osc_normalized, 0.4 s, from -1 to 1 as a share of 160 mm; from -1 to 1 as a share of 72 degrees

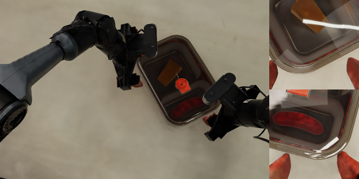R 318 -188 72, 20 34 -92, 83 -55 -2, 64. L 391 28 72, 7 -38 -92, -98 -22 2, 91. Camera 70 -37 887, 30 7 -95, 22 -98 0

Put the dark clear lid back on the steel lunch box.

[-0.016, -0.074, 0.058, -0.005, -0.002, -0.013, -0.39, 0.063, 0.096, 0.010, 0.010, -0.010, 0.028, -1.00]
